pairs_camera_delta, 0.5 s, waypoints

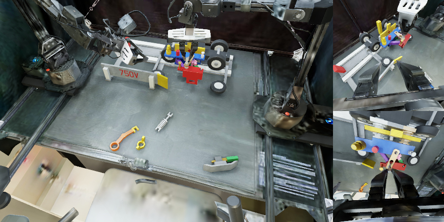R 81 -210 825, 2 56 83, 100 2 -4, 11. L -91 -219 814, 72 0 70, 51 69 -52, 45. Camera 708, -1 -59 -81

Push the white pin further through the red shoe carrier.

R: position x=-6 y=+0 z=-2 rotation rx=+0.1 ry=-0.1 rz=+0.3 grip=-11 | L: position x=+0 y=+0 z=+0 grip=-1
